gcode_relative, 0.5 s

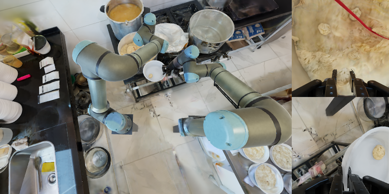R 388 -23 140, 7 39 -92, 14 91 40, 9. L 649 107 116, 14 3 -99, 73 67 12, 25. Camera -69 90 986, 29 3 -96, 3 -100 -3

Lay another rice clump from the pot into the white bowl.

T1 G91 G1 X0.0 Y0.0 Z0.0 A0.0 B0.0 C0.0 S8.7
T2 G91 G1 X-11.9 Y-4.9 Z10.4 A-0.5 B-0.1 C4.9 S25.1
